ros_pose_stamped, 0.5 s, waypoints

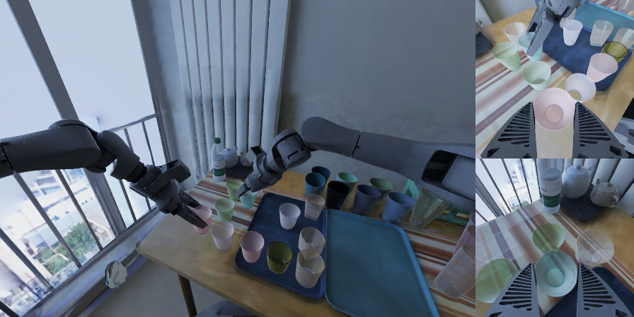R 478 -9 86, 49 28 -82, 50 -87 0, 79. L 338 154 102, 20 -53 -82, -93 -36 1, 77. Base. Camera -118 26 580, 87 1 -50, 0 -100 0
right_pose: {position: {x: 0.4777, y: -0.0092, z: 0.0858}, orientation: {x: -0.923, y: -0.245, z: -0.286, w: 0.078}}
right_gripper: {position: 0.0794}
left_pose: {position: {x: 0.3379, y: 0.1541, z: 0.1023}, orientation: {x: 0.787, y: -0.539, z: 0.245, w: 0.172}}
left_gripper: {position: 0.0771}
base: {forward: 0.0000, left: 0.0000, turn_left: 0.000}

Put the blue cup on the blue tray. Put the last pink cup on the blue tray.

right_pose: {position: {x: 0.4754, y: -0.0712, z: 0.1393}, orientation: {x: -0.926, y: -0.228, z: -0.292, w: 0.070}}
right_gripper: {position: 0.0733}
left_pose: {position: {x: 0.3420, y: 0.0989, z: 0.1855}, orientation: {x: 0.820, y: -0.486, z: 0.259, w: 0.153}}
left_gripper: {position: 0.0709}
